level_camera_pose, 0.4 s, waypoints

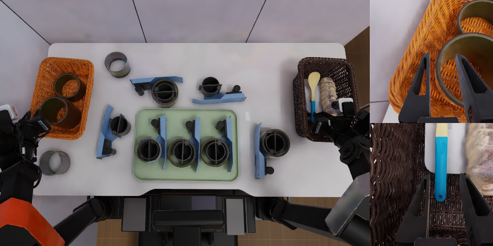R 458 770 187, -2 73 68, 100 0 3, 27. L -482 698 175, -26 57 78, 95 0 31, 25. Camera 847, -1 98 20, 100 1 0
R615692297498573568600500503027 L379674294474557578595500531025

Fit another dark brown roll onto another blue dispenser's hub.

R612675297496574568600500506028 L379674294474557578595500532024
